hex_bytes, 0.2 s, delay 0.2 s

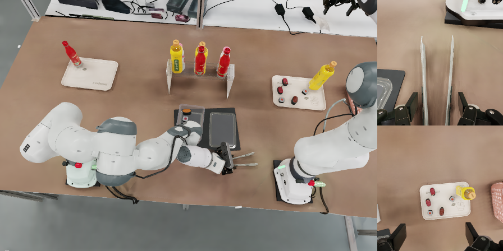R 628 684 825, 6 100 3, 99 -5 -16, 88. L 246 1162 317, 72 69 9, 13 -1 -99, 62. Camera 1181, 2 91 41, 100 -2 0

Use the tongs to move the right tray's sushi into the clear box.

8008008008008008000007FF7F88028008008004BC
